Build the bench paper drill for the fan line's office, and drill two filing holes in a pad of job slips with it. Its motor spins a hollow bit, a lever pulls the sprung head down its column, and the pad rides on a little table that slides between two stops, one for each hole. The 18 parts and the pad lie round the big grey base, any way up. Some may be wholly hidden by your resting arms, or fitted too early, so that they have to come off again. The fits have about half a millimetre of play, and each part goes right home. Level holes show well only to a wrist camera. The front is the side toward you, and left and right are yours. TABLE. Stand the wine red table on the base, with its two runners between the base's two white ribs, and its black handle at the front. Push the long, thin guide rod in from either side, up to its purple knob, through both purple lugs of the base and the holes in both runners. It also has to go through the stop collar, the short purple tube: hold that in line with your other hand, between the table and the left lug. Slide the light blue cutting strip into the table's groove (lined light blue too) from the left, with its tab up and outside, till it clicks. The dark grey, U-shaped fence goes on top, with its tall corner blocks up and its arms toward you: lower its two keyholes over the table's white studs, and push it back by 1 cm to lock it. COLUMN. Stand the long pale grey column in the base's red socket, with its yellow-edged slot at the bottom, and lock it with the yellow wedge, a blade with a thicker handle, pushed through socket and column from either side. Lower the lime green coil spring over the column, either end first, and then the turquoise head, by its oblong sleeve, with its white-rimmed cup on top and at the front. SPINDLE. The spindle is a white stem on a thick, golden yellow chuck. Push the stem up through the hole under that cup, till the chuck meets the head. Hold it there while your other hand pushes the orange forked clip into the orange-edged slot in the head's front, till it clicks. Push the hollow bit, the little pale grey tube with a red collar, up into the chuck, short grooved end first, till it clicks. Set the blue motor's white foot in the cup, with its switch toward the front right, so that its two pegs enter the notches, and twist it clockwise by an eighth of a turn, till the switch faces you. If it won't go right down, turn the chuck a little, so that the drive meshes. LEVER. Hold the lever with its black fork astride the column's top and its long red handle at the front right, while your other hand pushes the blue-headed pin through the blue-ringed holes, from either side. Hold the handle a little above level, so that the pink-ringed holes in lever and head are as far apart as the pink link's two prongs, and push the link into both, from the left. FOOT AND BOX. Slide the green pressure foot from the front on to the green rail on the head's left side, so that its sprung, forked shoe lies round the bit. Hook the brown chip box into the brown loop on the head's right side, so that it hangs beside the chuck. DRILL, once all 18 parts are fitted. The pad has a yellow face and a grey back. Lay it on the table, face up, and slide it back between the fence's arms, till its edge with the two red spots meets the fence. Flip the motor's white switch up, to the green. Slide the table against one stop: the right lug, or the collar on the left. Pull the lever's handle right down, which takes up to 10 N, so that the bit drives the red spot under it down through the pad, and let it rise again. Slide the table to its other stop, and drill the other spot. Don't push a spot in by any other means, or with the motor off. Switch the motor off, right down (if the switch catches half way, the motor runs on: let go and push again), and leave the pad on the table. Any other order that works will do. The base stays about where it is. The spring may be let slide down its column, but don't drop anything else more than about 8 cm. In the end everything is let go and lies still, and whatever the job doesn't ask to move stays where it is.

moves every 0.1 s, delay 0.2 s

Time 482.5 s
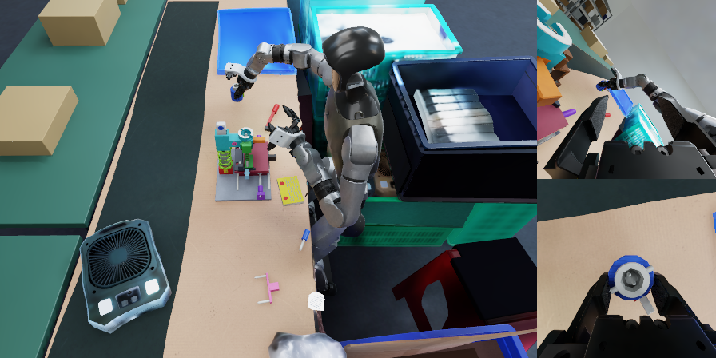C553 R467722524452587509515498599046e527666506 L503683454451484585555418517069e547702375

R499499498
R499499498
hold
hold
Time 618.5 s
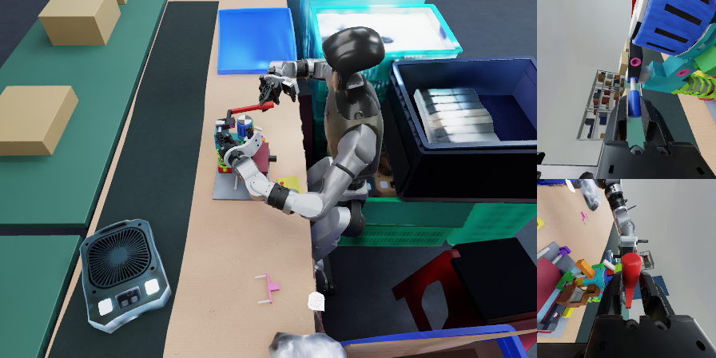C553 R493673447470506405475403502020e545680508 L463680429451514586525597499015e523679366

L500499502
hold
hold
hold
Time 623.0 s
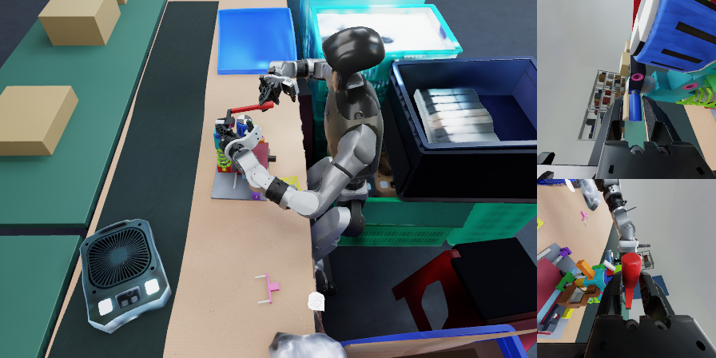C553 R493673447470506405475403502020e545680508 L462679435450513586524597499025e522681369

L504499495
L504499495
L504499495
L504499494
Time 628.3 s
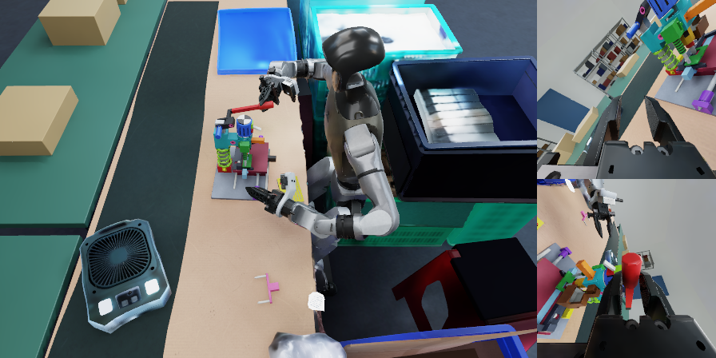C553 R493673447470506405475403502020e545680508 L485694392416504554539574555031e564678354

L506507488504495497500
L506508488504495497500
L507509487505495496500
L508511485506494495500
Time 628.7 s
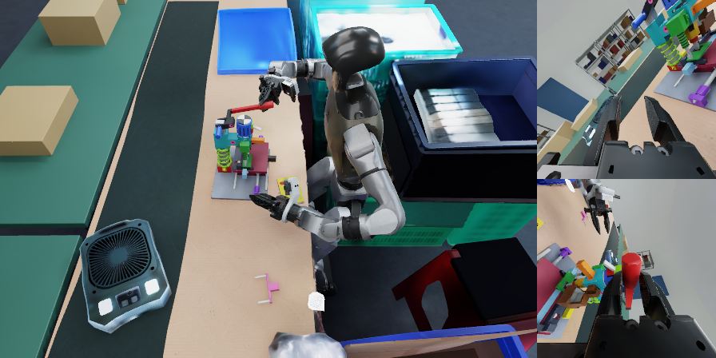C553 R493673447470506405475403502020e545680508 L487696387413504549538569562031e568678355

L508511484506493495500
L508511484505493495500
L507509488504495496500
L507509489504495496500
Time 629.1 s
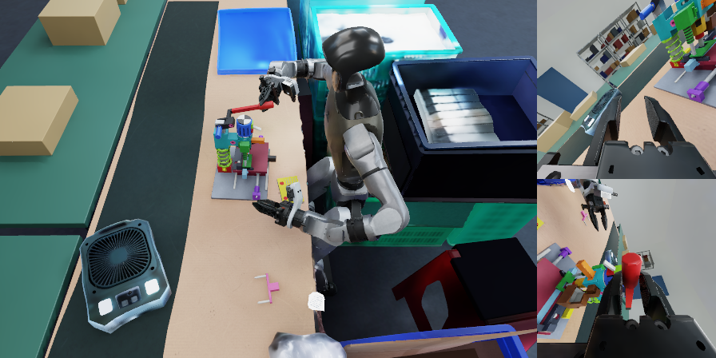C553 R493673447470506405475403502020e545680508 L489699383410506542536563569031e570677355

L508511487505494495500
L509512485505493494500
L509512484505493495500
L509512484505493495500e511503506
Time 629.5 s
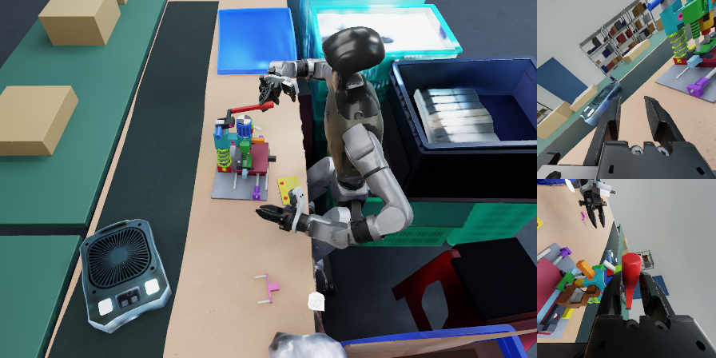C553 R493673447470506405475403502020e545680508 L491701379408507537534557574031e573677356

L507510488504495496500e509504505
L508510489504495495505
L509511488504495495505
L510513486505494494500
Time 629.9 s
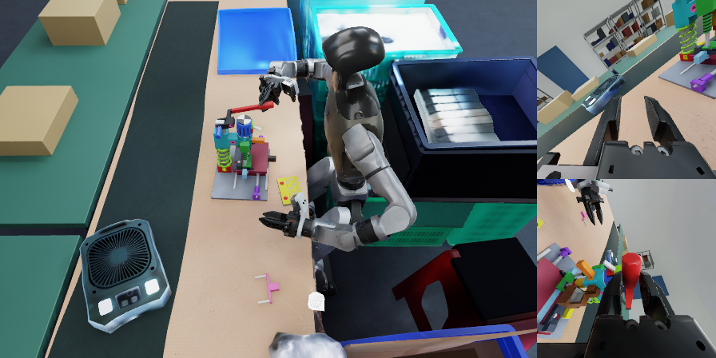C553 R493673447470506405475403502020e545680508 L493703374406508532531552579033e575678357

L510513485506494494500
L510513485506494494500
L509511489504495495500
L509511489504495495500
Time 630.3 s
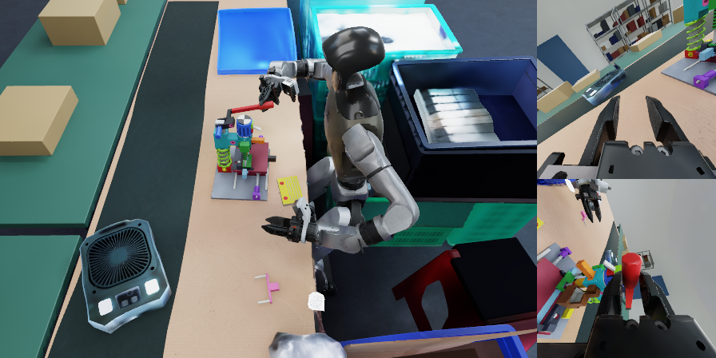C553 R493673447470506405475403502020e545680508 L495705370404511526528545585035e577677358

L510512488504494495500
L511514485505493494500
L511514485505493494500
L511514485506494494500
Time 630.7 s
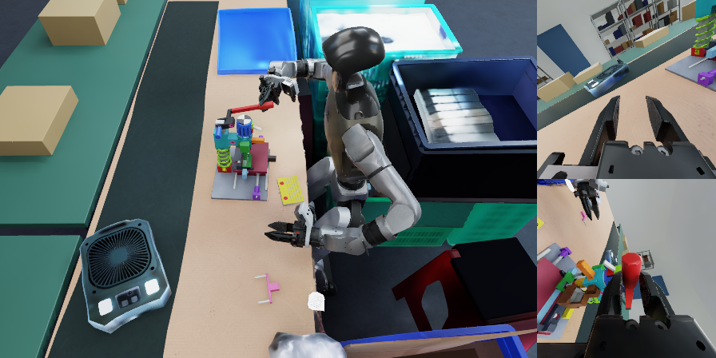C553 R493673447470506405475403502020e545680508 L497707366403513520524540588035e578677358

L509512490504495495500
L510513489504495494500
L511514489505495493500
L512516486506494493500
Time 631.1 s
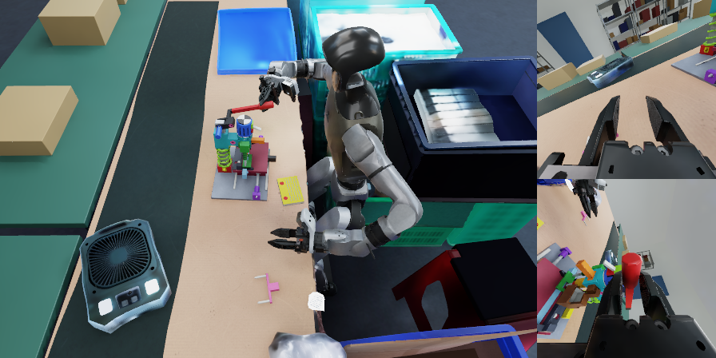C553 R493673447470506405475403502020e545680508 L498709362402515515520535592035e579677359

L512516485506493493500
L513516485506493493500
L511514490504495494500
L511514490504495494500
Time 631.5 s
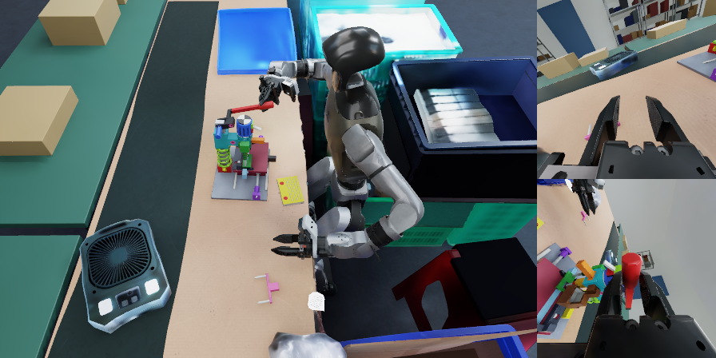C553 R493673447470506405475403502020e545680508 L500712357402518510515527595035e580677359

L512516489504495493500
L513517486505493492500
L513518485506493492500e507502505
L513518485506493492500e506502505
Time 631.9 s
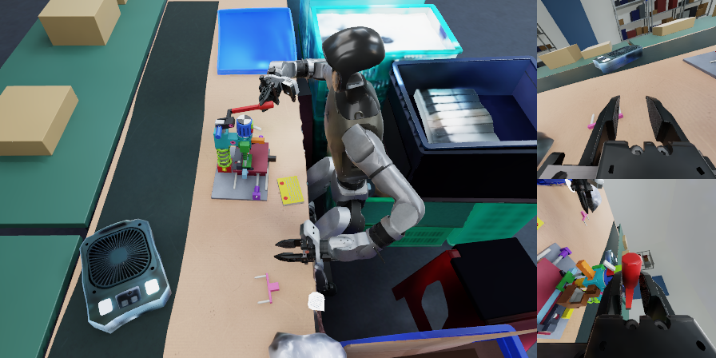C553 R493673447470506405475403502020e545680508 L502714353402521505510522597035e580677360

L511514488504495494500
L510513489503496494500
L511514488504495494500
L511515486505494493500
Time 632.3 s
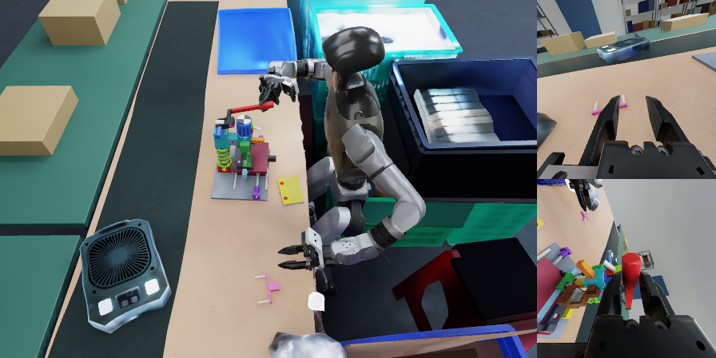C553 R493673447470506405475403502020e545680508 L504717349403525501505516599035e581678360

L511514487505494493500
L511514488504494493500
L510513489503495494500
L510512491502496494500
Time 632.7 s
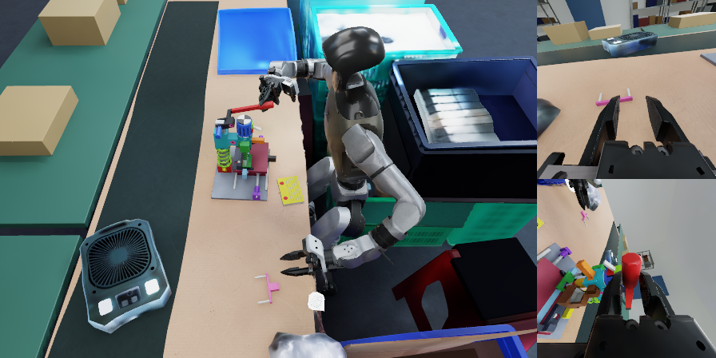C553 R493673447470506405475403502020e545680508 L505719345404529496499509600035e581678360

L509512491502497495500
L509511492502497495500
L508511492502497495500
L509512493502497495500
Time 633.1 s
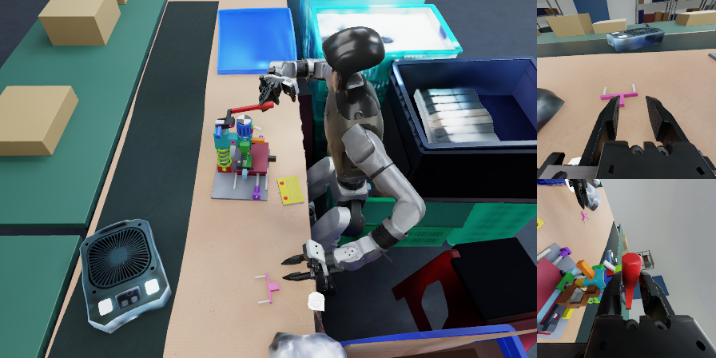C553 R493673447470506405475403502020e545680508 L506721342405531493495507600035e581678360

L508511493502497495500
L508511494502497495500
L509511494502497495500
L508510494501498495500
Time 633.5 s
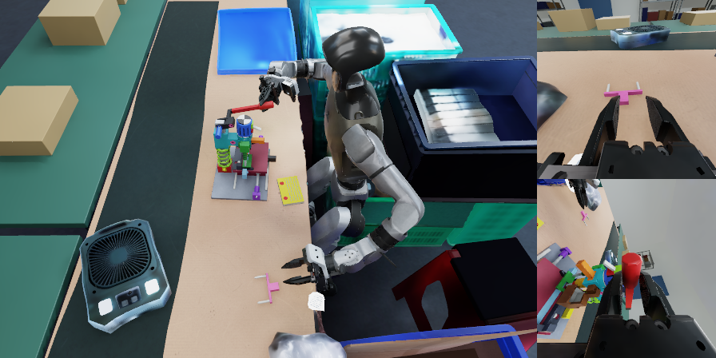C553 R493673447470506405475403502020e545680508 L506722340406534491492504600035e581678360

L508510494501498495500
L508510494501498495500
L508510494501498495500
L508510494501498495500
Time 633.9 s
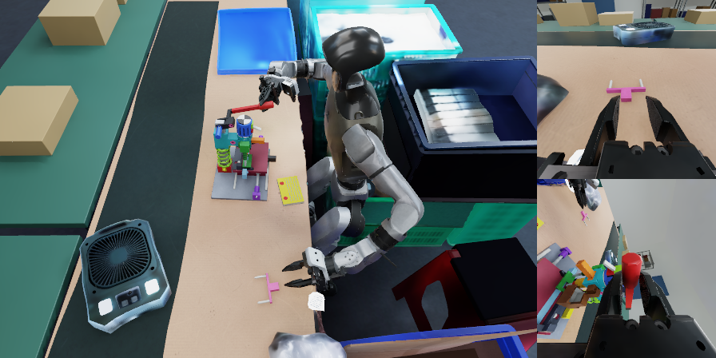C553 R493673447470506405475403502020e545680508 L507723339407535490490502599035e580678360

L508510493501498495500
L508510493501497495500
L508509495501498496500
L507507497500499496500
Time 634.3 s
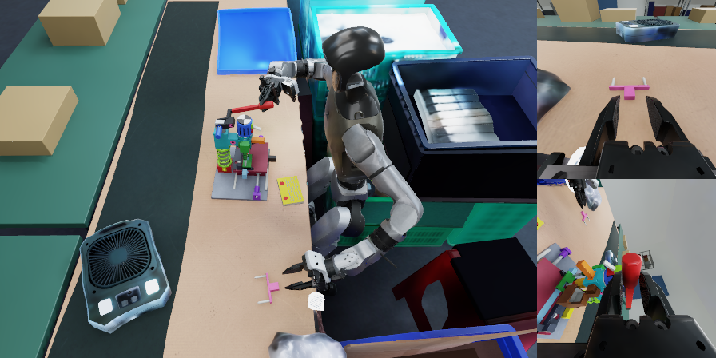C553 R493673447470506405475403502020e545680508 L507725337408537488487500599035e580679360

L507506498500499496500
L508507498500500496500
L507506499500500497500
L505505499
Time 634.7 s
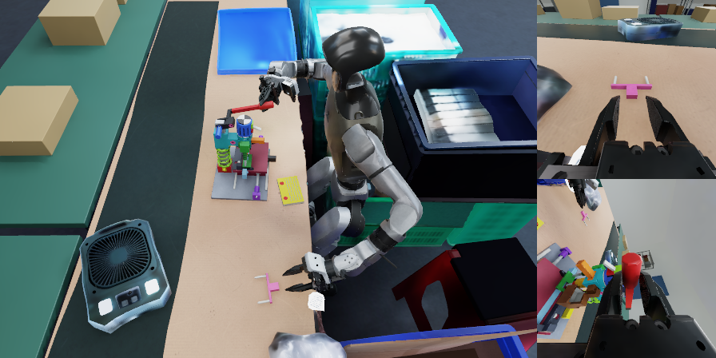C553 R493673447470506405475403502020e545680508 L508725337408538488487499599035e580679360

L504503500
L503503500
L502502501
hold
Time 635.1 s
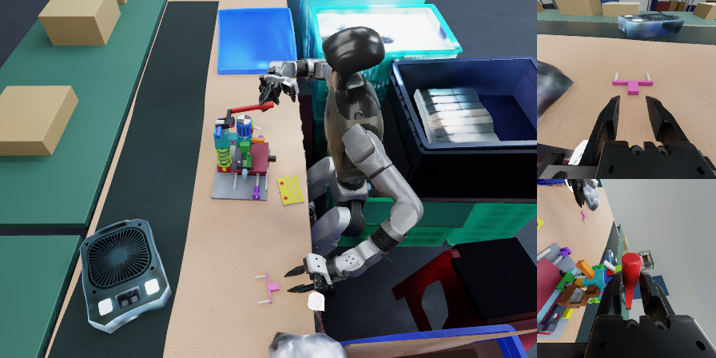C553 R493673447470506405475403502020e545680508 L509726336409540488486500599035e580678360

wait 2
L494502500
L489505500
L487507500500500498500
L491508499
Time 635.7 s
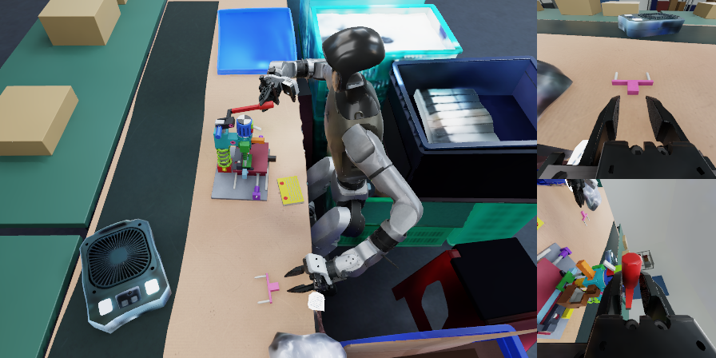C553 R493673447470506405475403502020e545680508 L507726336409539488487499599035e579679360

L491507499
L490506498
L492505498
L493505498
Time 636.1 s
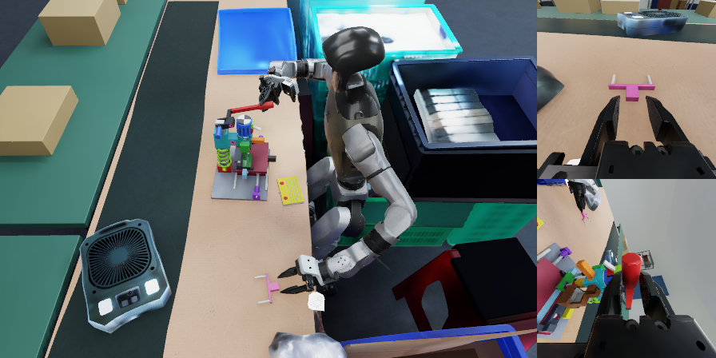C553 R493673447470506405475403502020e545680508 L503729336409540488486499599035e576681359

L492505499
L492505499
L494504500
L497503500
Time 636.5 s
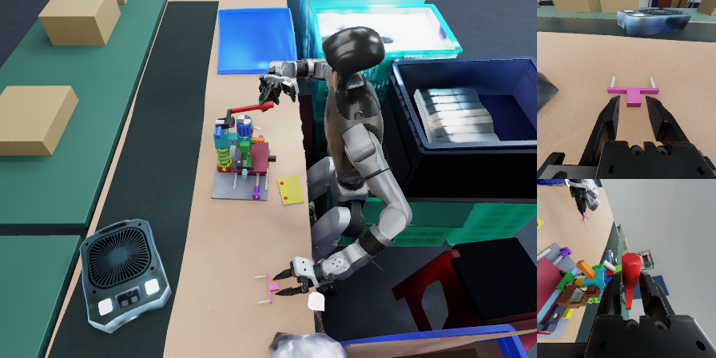C553 R493673447470506405475403502020e545680508 L500730335409541487486500599035e574683359

hold
hold
hold
L499500500500500500464
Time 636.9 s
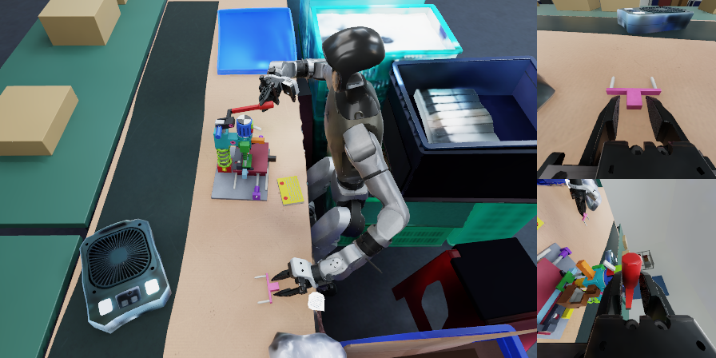C553 R493673447470506405475403502020e545680508 L500731335410541487486500599035e573684359

L500500500500500500464
L500500500500500500479
L500500500500500500481
L500500500500500500481
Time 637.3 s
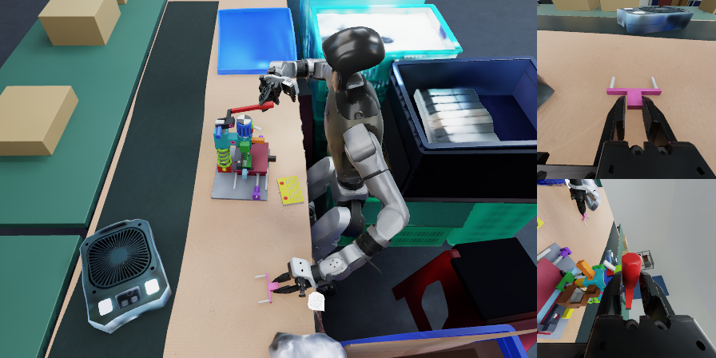C553 R493673447470506405475403502020e545680508 L499731335410541487486500599020e573683359

L500499500500500500481
L504495501
L508491501
L505490501
L503487500
L505485500
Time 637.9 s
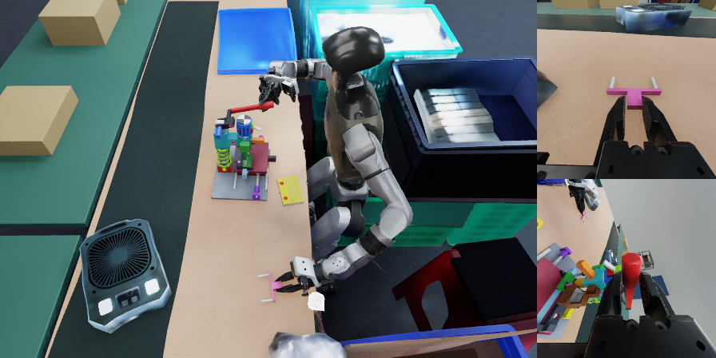C553 R493673447470506405475403502020e545680508 L502730336411543488487500599020e575681359

L504487500
L499489500500499503490
L496492499
L498494499
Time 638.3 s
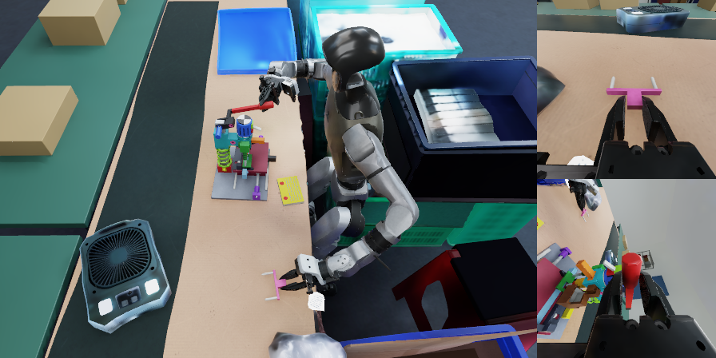C553 R493673447470506405475403502020e545680508 L504727336410543488487500599020e577679359

L498495499
L498496499
L499497499
L499498499
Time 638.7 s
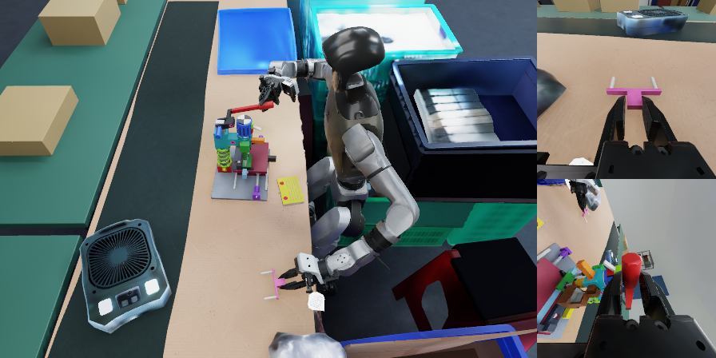C553 R493673447470506405475403502020e545680508 L504727336410542487486500599020e577679358

hold
hold
hold
L498496504498503502490
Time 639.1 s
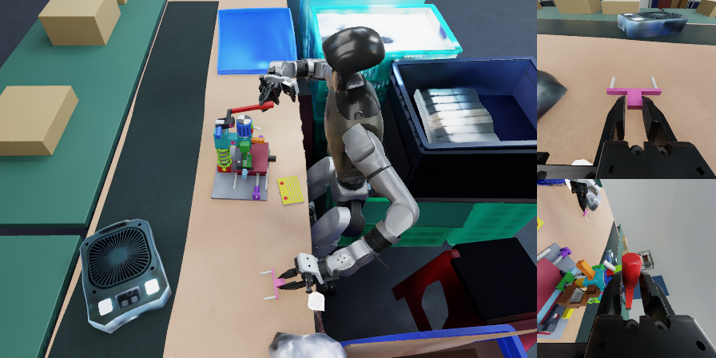C553 R493673447470506405475403502020e545680508 L503726336410541487486500599020e577679358

L496492508496505504490
L495489512494506505490
L496489514494506504490
L497490513495506504490
L496491513495506504490
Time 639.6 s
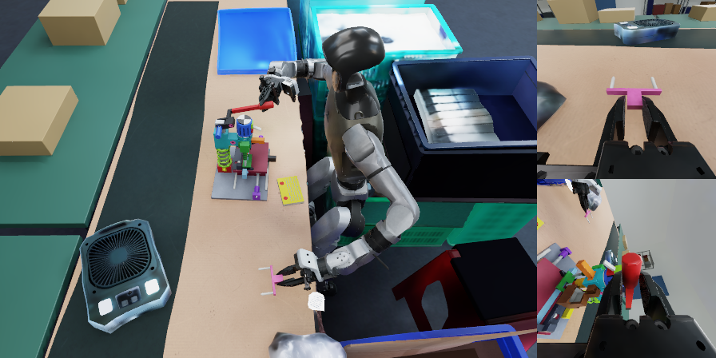C553 R493673447470506405475403502020e545680508 L502723339407536490491504599020e577678358

L494490514494507505490
L494491515493507506490
L494492516493507506490
L497496513495506504490
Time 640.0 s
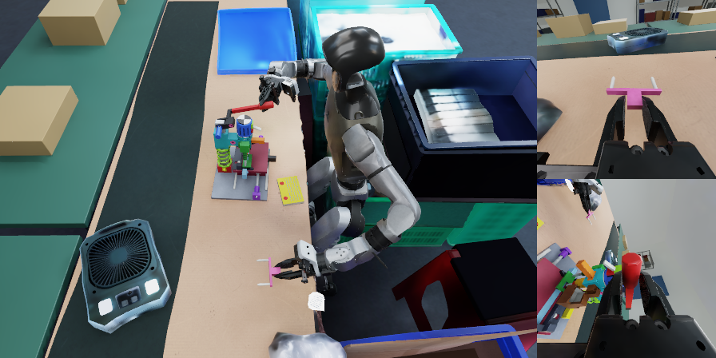C553 R493673447470506405475403502020e545680508 L500719343405530494497511599020e578678359

L497496513495506503490
L496495515495507504490
L495494517494507505490
L495493517494508506490
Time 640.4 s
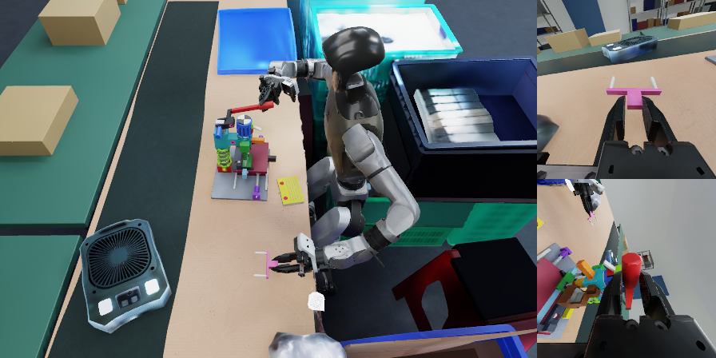C553 R493673447470506405475403502020e545680508 L499717346403525498502516599020e578679359

L497497512496505504490
L497497513495505504490
L497498514494506504490
L496495516493507505490
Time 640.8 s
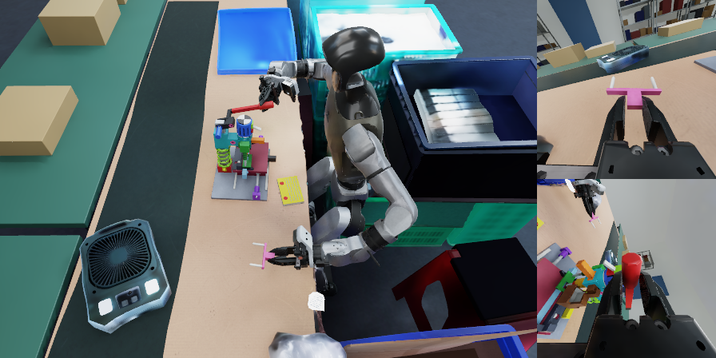C553 R493673447470506405475403502020e545680508 L497714351402518504508523597020e577681359

L496495516494508505490
L496496517494508505490
L495496517493508505490
L495497518493508505490
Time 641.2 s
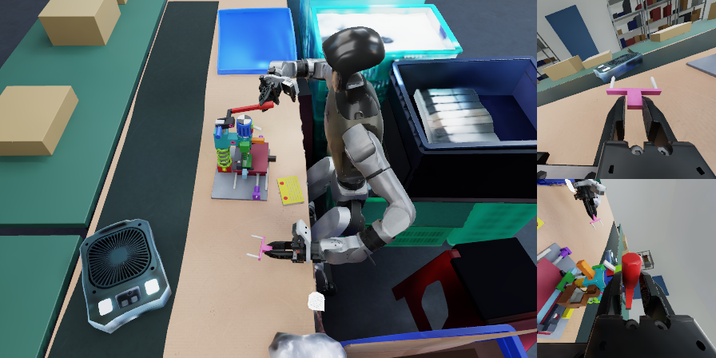C553 R493673447470506405475403502020e545680508 L494711356401511511514532594020e576682360

L496496517493507505490e498510505
L496496517494507506490e498510505
L495495516493507506490
L494494517493508506490
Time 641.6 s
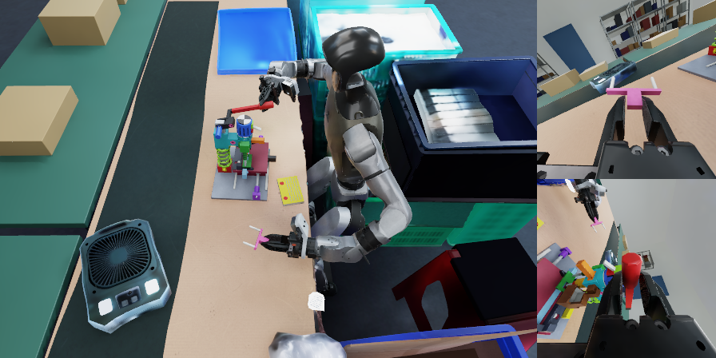C553 R493673447470506405475403502020e545680508 L493709361402506519519540590020e574685360

L496497516493507505490
L496496517493507505490
L495496518493508505490
L495496518494508506490
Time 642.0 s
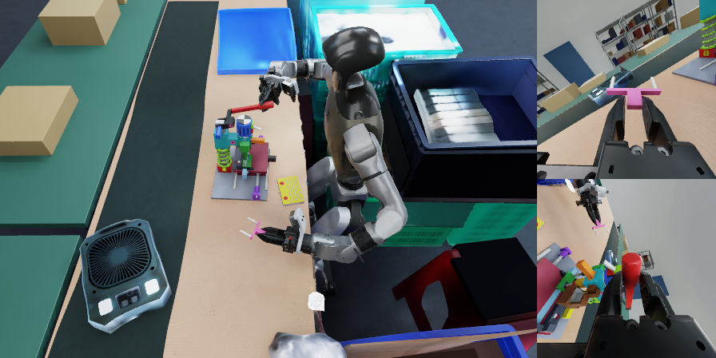C553 R493673447470506405475403502020e545680508 L490706366404500527523550584020e572687361

L495496517494508506490
L496497517494507505490
L496497518493508505490
L495497518493508505490
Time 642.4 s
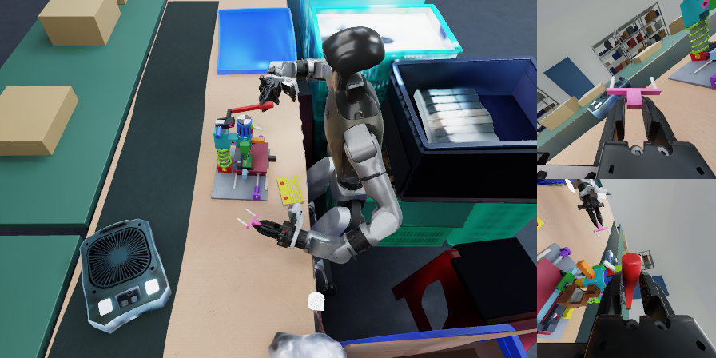C553 R493673447470506405475403502020e545680508 L488703371407496536527558577020e569688361

L495496518494507506490
L495497518494507505490
L495497518494507506490
L495497518494508506490
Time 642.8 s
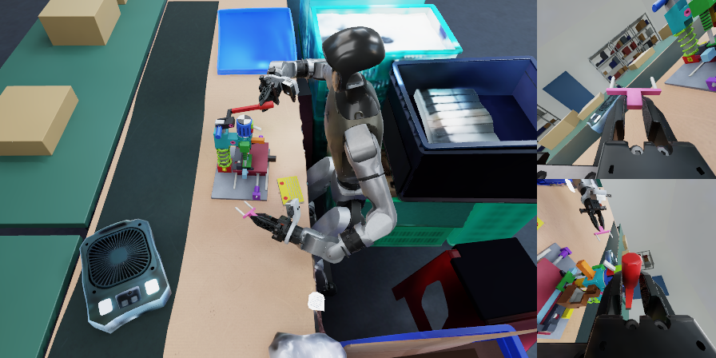C553 R493673447470506405475403502020e545680508 L486701377410492544528566570020e566690361

L495496517494507505490
L496497517494508505490
L495496518493508505490e490507504
L495495519493508506490
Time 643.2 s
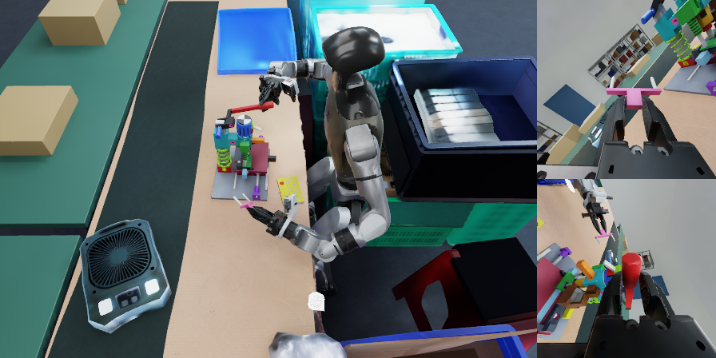C553 R493673447470506405475403502020e545680508 L484699382415490552529573562020e562691361

L495496517493507506490
L495495517493507506490
L494495517494507506490
L494495518494508506490
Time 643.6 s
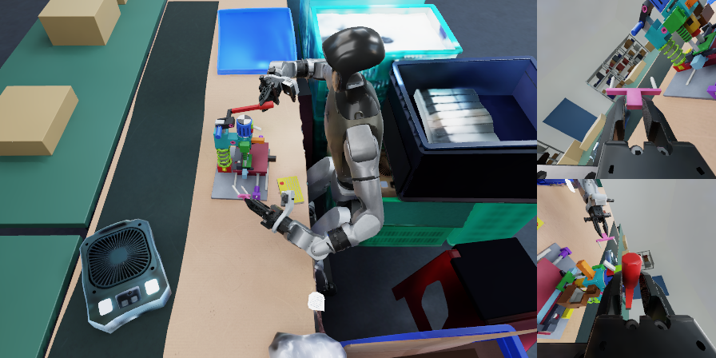C553 R493673447470506405475403502020e545680508 L483697387420488559528580554020e559693362

L495496518494508506490
L496497519494508505490
L495497519494508505490
L495496519494508505490
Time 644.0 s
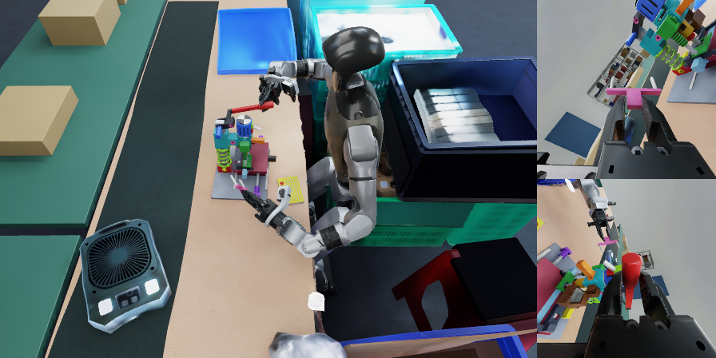C553 R493673447470506405475403502020e545680508 L480695392427487567525586544020e554693363

L495497519494508505490
L497499514496505504490
L497498514496505504490
L496496515495506505490
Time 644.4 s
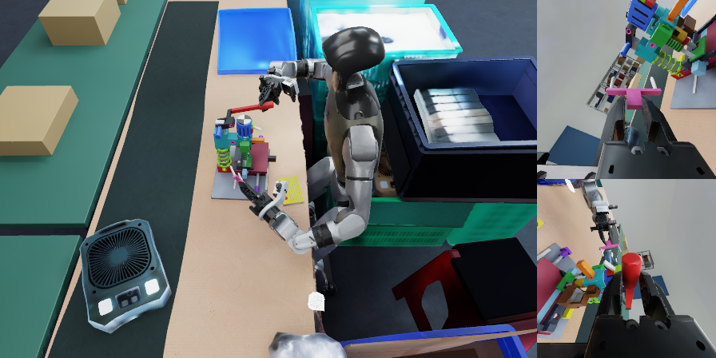C553 R493673447470506405475403502020e545680508 L479694397434488574523591535020e549693363

L494493518494507506490
L494495519494508506490
L496497514496506504490
L497498514496505503490
